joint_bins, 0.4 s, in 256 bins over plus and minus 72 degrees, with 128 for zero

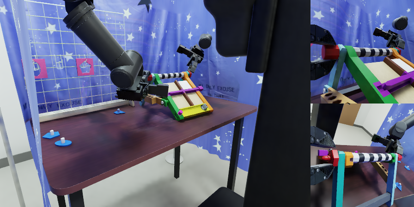R joints -62 -58 77 -87 -52 42 84, 344 -177 170, -48 75 -46, 66 -4 -75, 35. L joints 98 127 28 -118 -20 34 66, 359 105 171, 65 -76 7, 11 0 -99, 32. Camera -332 594 281, 76 -59 -27, -61 -79 -1

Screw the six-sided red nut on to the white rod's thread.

126 137 132 142 130 132 141 0 141 134 136 140 126 139 142 0
